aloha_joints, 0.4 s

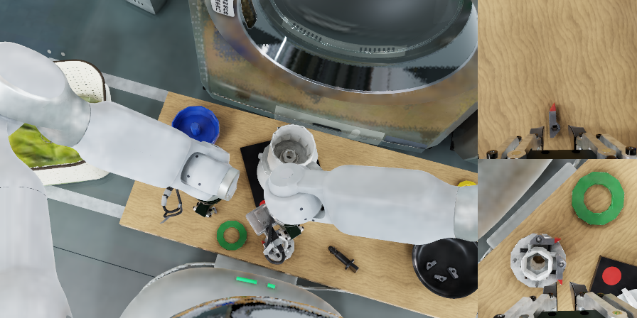R joints 19 71 -89 101 1 -37 -55, 324 -13 204, 0 0 -100, 67 74 0, 13. L joints -21 -57 104 -98 142 -40 -20, 340 149 147, 0 0 -100, 98 -22 0, 25. Camera 105 22 1264, 31 8 -95, 26 -97 0
[-0.366, -0.998, 1.815, -1.717, 2.487, -0.696, -0.348, 0.26, 0.327, 1.232, -1.547, 1.755, 0.020, -0.648, -0.953, 0.14]

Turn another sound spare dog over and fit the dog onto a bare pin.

[-0.374, -1.044, 1.876, -1.688, 2.432, -0.652, -0.298, 0.26, 0.327, 1.232, -1.547, 1.755, 0.020, -0.648, -0.953, 0.13]
